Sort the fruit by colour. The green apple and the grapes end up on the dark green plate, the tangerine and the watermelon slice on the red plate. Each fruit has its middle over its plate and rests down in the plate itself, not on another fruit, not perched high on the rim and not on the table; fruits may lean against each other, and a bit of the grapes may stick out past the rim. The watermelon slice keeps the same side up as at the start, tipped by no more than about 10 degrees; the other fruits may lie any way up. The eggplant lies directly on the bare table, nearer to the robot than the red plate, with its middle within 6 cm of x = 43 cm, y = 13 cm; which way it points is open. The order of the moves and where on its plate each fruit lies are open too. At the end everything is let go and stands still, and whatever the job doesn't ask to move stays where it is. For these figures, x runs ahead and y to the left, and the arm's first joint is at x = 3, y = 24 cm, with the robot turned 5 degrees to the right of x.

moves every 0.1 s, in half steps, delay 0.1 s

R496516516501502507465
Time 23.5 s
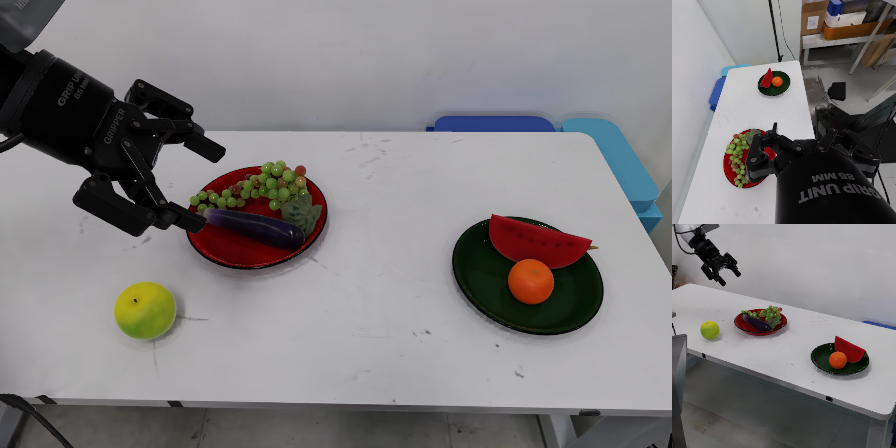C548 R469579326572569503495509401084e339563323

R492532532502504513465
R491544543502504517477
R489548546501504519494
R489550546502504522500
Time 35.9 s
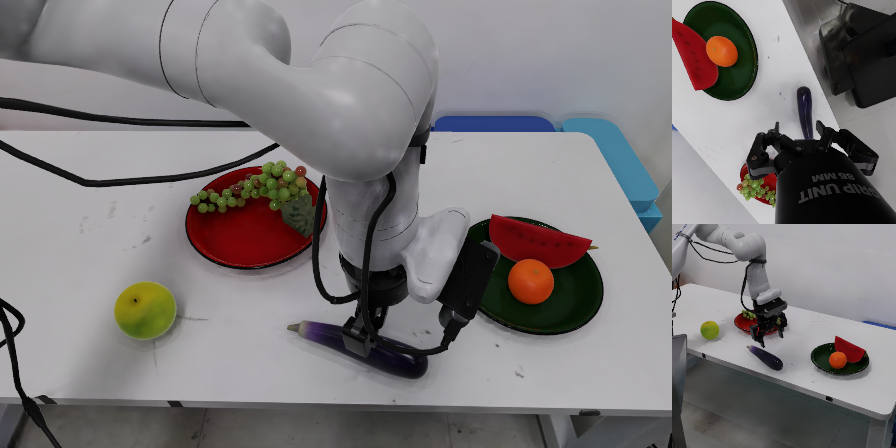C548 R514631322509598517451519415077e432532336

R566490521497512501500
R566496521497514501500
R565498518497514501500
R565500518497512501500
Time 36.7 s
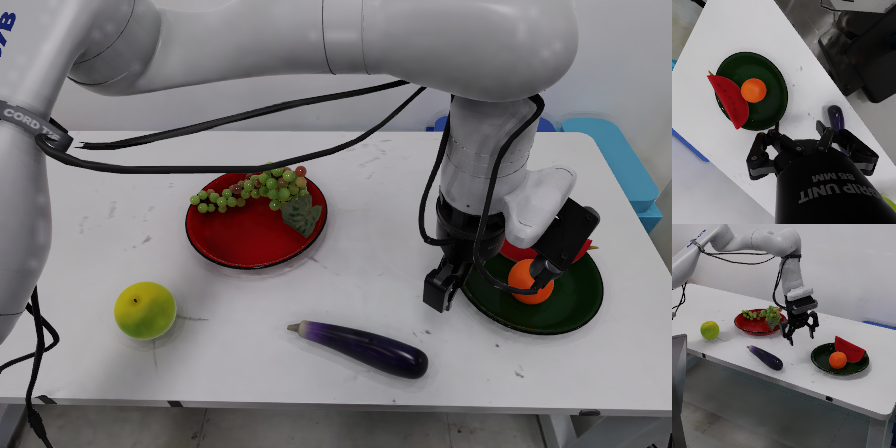C548 R542629333512599512433516427077e453540334

R567502519499512502500
R567502519499512502500
R568504518497512501500
R561504517497510501500
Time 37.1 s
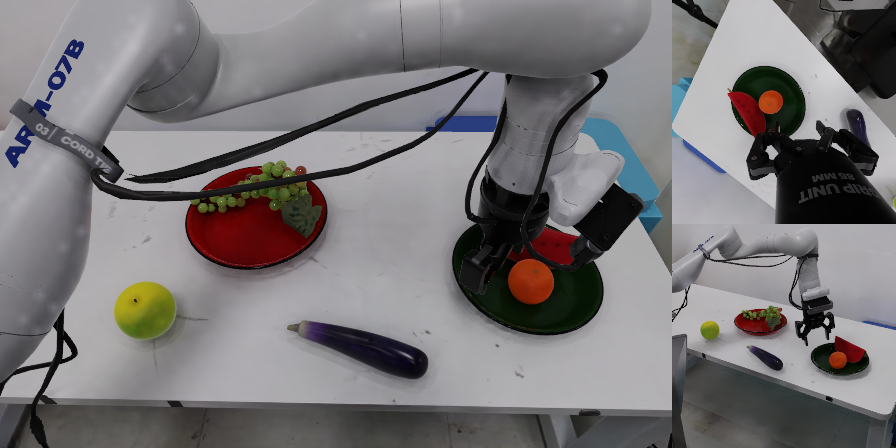C548 R555629338512599510426515434077e465545330

R551504511497508501500
R541502508499506502500
R525502504
R521502502500502500500
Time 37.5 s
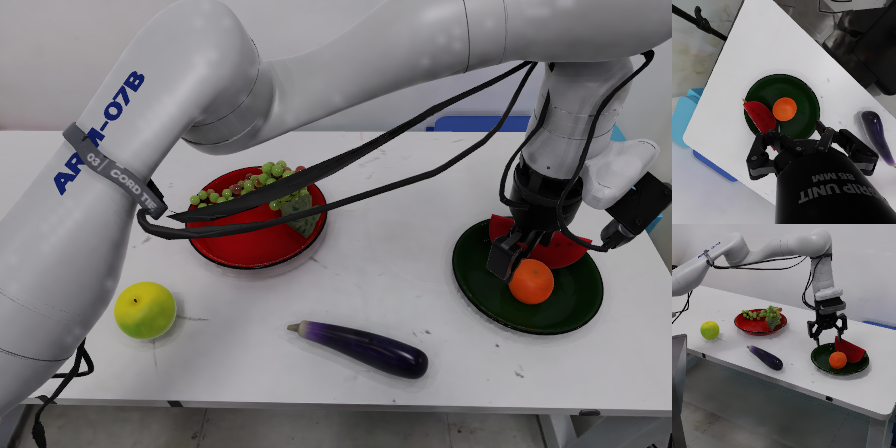C548 R563629341512599508424514437077e473548326

R520500506500504500500
R520500506
R517502502500502500500
R514502503
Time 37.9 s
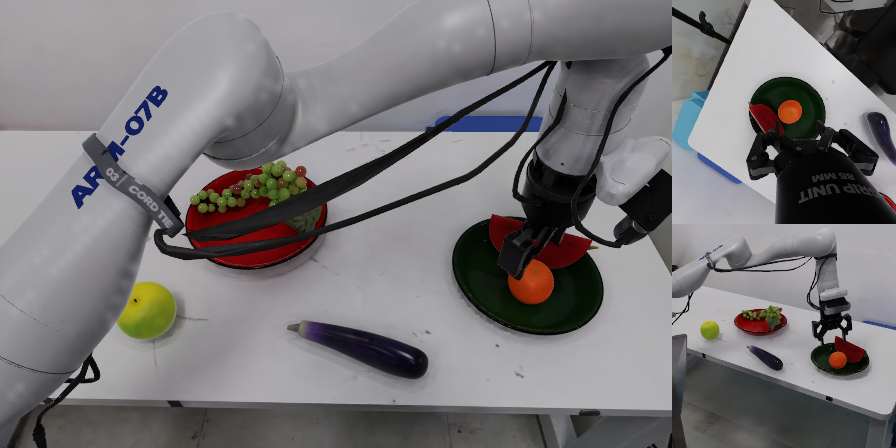C548 R567629342512599508422514439077e478550322

R512500504499502502500
R512500504
R512502502
R511502501500502500500
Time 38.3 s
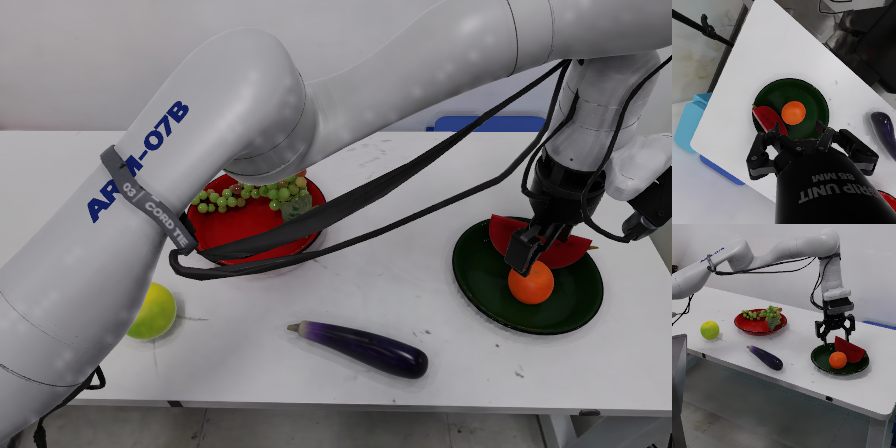C548 R569629343511599507421514440077e482551320

R506502501
hold
hold
hold
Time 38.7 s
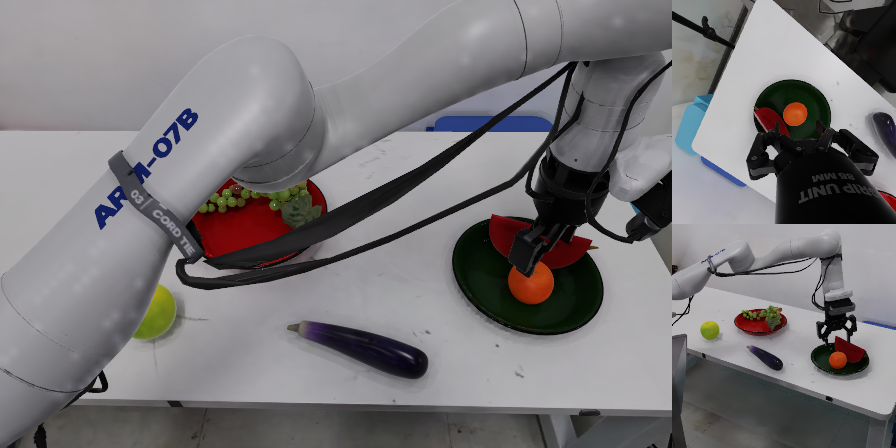C548 R570629343512599507421514440077e484552318

hold
R499504502498484499500
R499510502496466500500
R499512502496462503500
R500512500497464501500
R502512496496464500500
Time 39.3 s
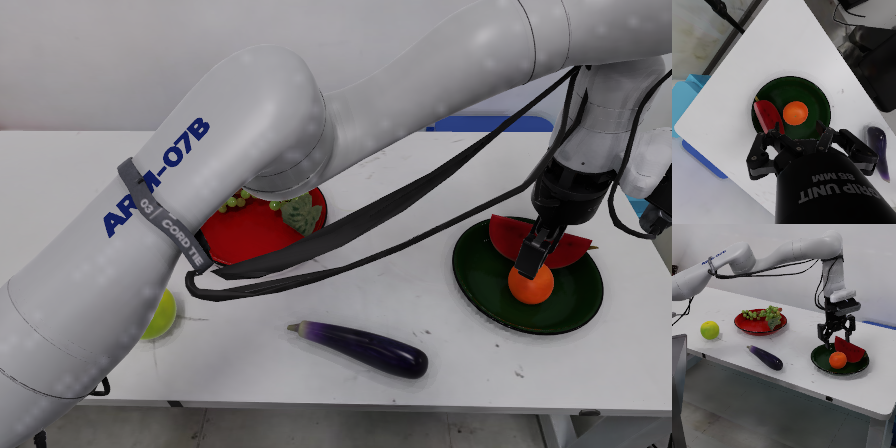C548 R570631344510599508437512423077e485553317

R500510500496464500500
R500510500496462500500
R502510496496464500500
R501510498496464498500
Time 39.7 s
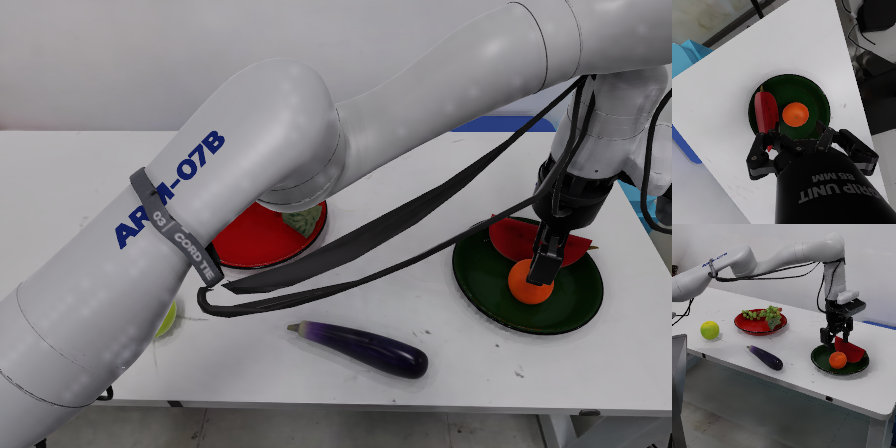C548 R570633344508599507461509408077e488554315

R501510498496462498500
R500510500496464498500
R502510501495464497500
R501512498495464497500
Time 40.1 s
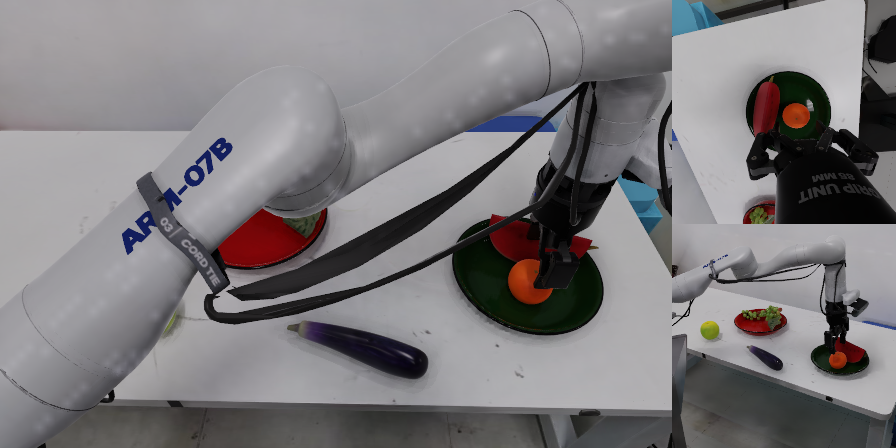C548 R570635344507600506489507401077e489555315

R500512500496462498500
R500510500496464498500
R502510501496464495500
R503520499497468496500
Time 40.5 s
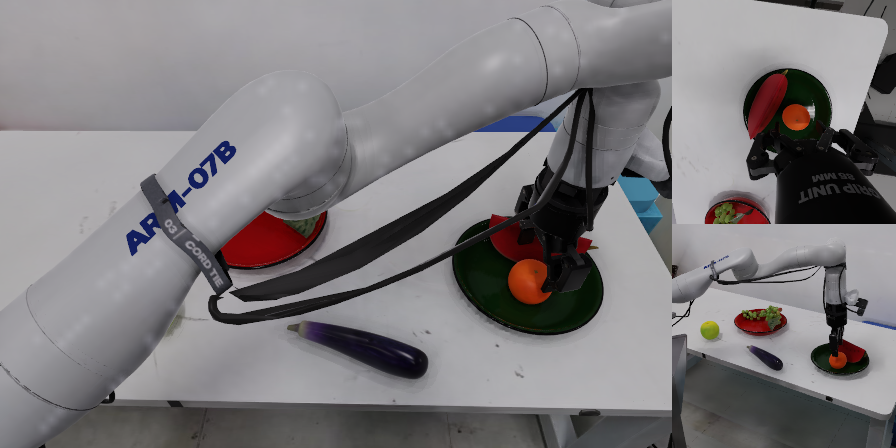C548 R570637344508600505518504402077e489556315

R501530503496474498500
R501534503497486501500
R499530502
R502522501
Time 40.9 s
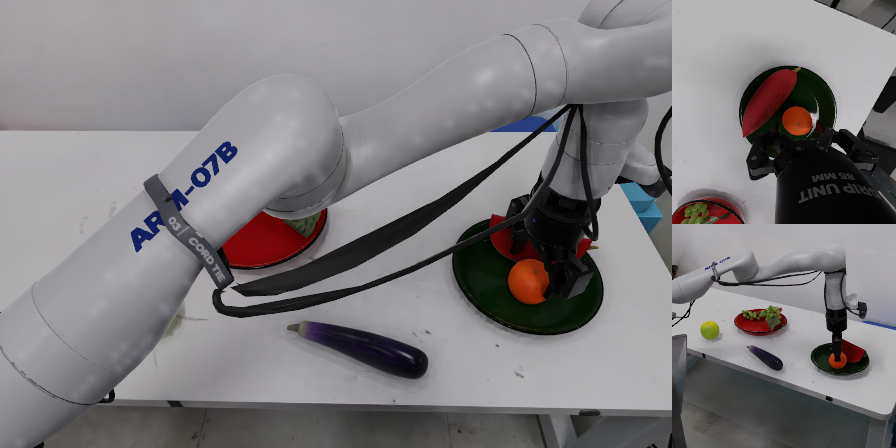C548 R571643344508600505533502406077e488559318

R500518500
R499514502
R500512500499500502500e509512496
R501512503e511512492
